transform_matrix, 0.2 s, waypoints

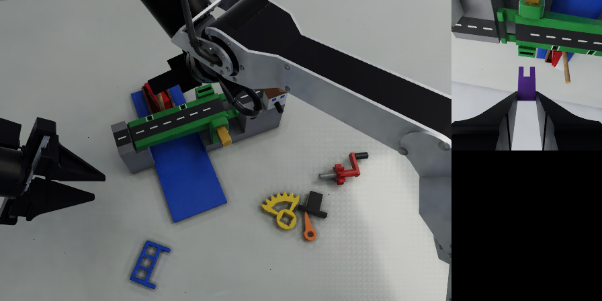R 466 -37 187, 59 5 -80, -23 97 -10, 23. L 302 145 186, -13 -77 -63, -34 63 -70, 36. Camera 109 2 636, 41 -9 -91, -22 -98 0
right matrix: -0.773 -0.228 0.592 0.466 -0.245 0.968 0.054 -0.037 -0.585 -0.103 -0.804 0.187; gripper: 0.023
left matrix: -0.932 -0.339 -0.126 0.302 -0.126 0.630 -0.766 0.145 0.340 -0.698 -0.630 0.186; gripper: 0.036

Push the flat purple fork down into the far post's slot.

right matrix: -0.800 -0.179 0.573 0.477 -0.212 0.977 0.009 -0.040 -0.562 -0.114 -0.819 0.179; gripper: 0.000
left matrix: -0.931 -0.339 -0.133 0.302 -0.120 0.631 -0.766 0.143 0.343 -0.698 -0.629 0.183; gripper: 0.038
